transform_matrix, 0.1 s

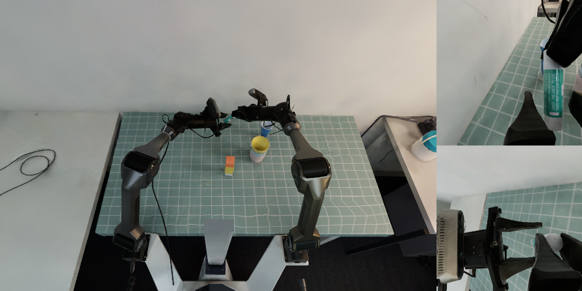R 490 -82 202, 38 73 -57, 21 -67 -71, 18. L 481 -40 168, 35 -82 -45, -93 -34 -9, 45. Camera -143 -9 1022, 51 0 -86, 1 -100 0
right matrix: 0.899 0.211 0.385 0.490 -0.155 -0.667 0.729 -0.082 0.411 -0.714 -0.567 0.202; gripper: 0.018
left matrix: 0.079 -0.934 0.348 0.481 -0.450 -0.345 -0.824 -0.040 0.889 -0.091 -0.448 0.168; gripper: 0.045

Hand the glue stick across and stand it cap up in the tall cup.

right matrix: 0.895 0.216 0.390 0.491 -0.146 -0.684 0.715 -0.090 0.420 -0.697 -0.581 0.208; gripper: 0.005
left matrix: 0.079 -0.934 0.349 0.479 -0.451 -0.346 -0.823 -0.034 0.889 -0.092 -0.448 0.171
